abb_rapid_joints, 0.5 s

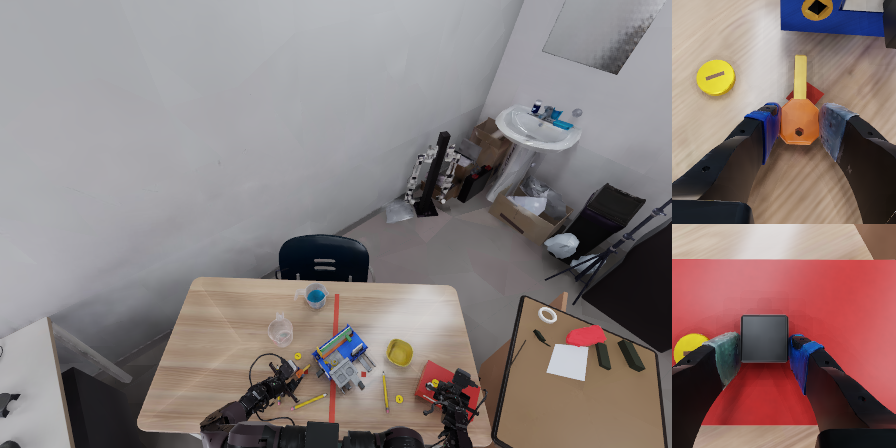R joints -27 45 10 88 58 -17 -18, 239 -399 87, 57 -28 -77, -44 -90 0, 28. L joints -21 -38 63 55 -32 -16 -20, 283 124 14, 57 -59 -57, -71 -70 1, 24. Camera -66 -15 1238, 67 3 -74, 5 -100 1
T_ROB_R: MoveAbsJ [-27.1,45.3,9.8,87.6,58.0,-16.9,-17.5], vmax, fine, tool0;
T_ROB_R: g_MoveTo 28.0;
T_ROB_L: MoveAbsJ [-20.8,-38.0,63.0,55.0,-31.8,-16.4,-19.5], vmax, fine, tool0;
T_ROB_L: g_MoveTo 23.9;

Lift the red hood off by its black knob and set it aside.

T_ROB_R: MoveAbsJ [-27.0,45.3,9.7,87.5,58.0,-16.8,-17.4], vmax, fine, tool0;
T_ROB_R: g_MoveTo 0.0;
T_ROB_L: MoveAbsJ [-21.9,-37.2,63.4,52.9,-31.1,-17.6,-20.3], vmax, fine, tool0;
T_ROB_L: g_MoveTo 0.0;
